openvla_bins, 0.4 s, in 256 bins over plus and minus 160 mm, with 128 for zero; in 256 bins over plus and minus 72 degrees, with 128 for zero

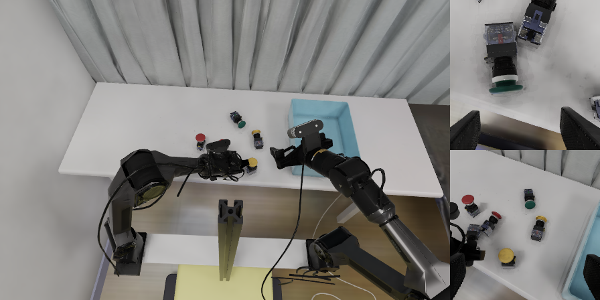R 183 -15 753, -35 -29 89, 91 -35 24, 101. L -4 72 958, -7 15 99, 96 -25 10, 64. Camera 922, 1 -53 -85

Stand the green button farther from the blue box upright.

128 128 128 128 128 128 255 130 131 131 129 127 127 162
